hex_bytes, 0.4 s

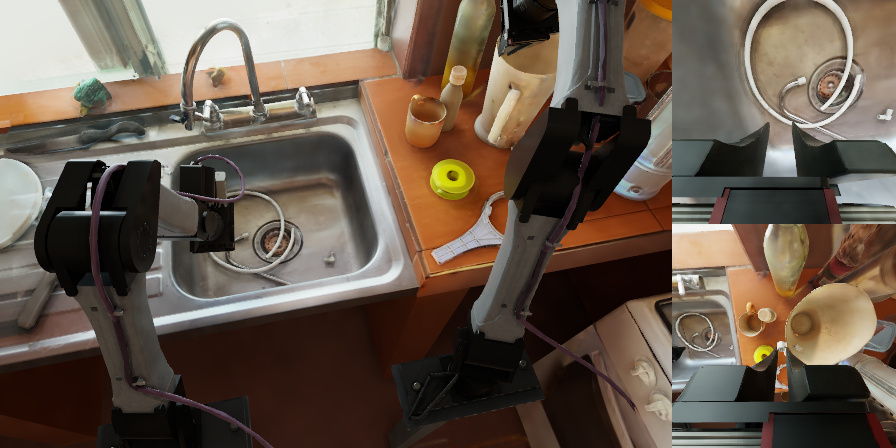R 280 466 627, -7 79 62, 99 -3 14, 12. L -243 825 453, -4 87 48, 100 1 7, 35. Camera 907, 0 85 52, 100 0 0

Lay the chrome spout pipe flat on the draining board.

8559FE9DF743844909FFF7C0812A1A7A576187C9AD
